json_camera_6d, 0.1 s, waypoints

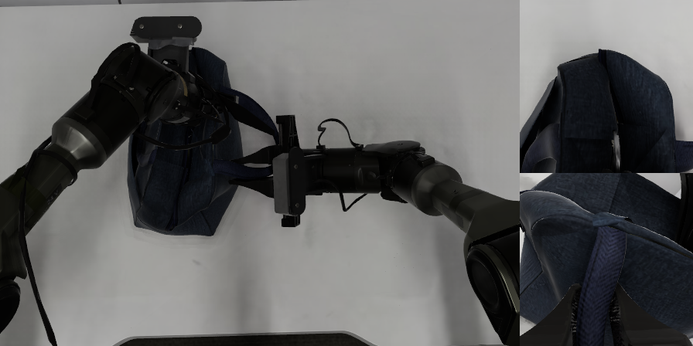R -28 -2 868, -91 1 42, -6 -99 -11, 17. L -90 -91 861, 13 -1 99, 99 8 -13, 2. Camera 940, 0 -37 -93
{"right": {"position": [-0.028, -0.002, 0.868], "rotation": [-0.413, 0.121, -0.903, -0.055, -0.993, -0.108], "gripper": 0.017}, "left": {"position": [-0.090, -0.091, 0.861], "rotation": [0.081, -0.997, -0.019, 0.988, 0.083, -0.133], "gripper": 0.002}}

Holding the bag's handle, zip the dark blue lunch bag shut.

{"right": {"position": [-0.027, -0.002, 0.868], "rotation": [-0.410, 0.130, -0.903, -0.046, -0.991, -0.122], "gripper": 0.011}, "left": {"position": [-0.090, -0.091, 0.861], "rotation": [0.077, -0.997, -0.004, 0.989, 0.077, -0.130], "gripper": 0.000}}
